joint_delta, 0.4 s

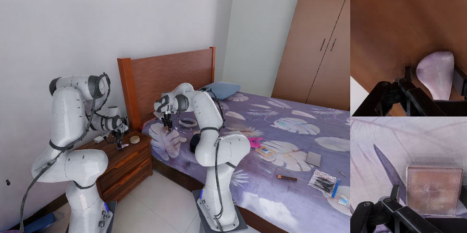R joints 12 55 1 -70 -1 124 81, 729 -139 33, -2 0 -100, 94 35 -2, 86. L joints 0 29 -6 -125 5 154 72, 553 248 9, 1 -1 -100, 99 13 1, 60. Camera -535 -9 794, 88 -14 -45, -16 -99 0

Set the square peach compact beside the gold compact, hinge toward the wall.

R499490500490501500498443 L500498500498500500500485
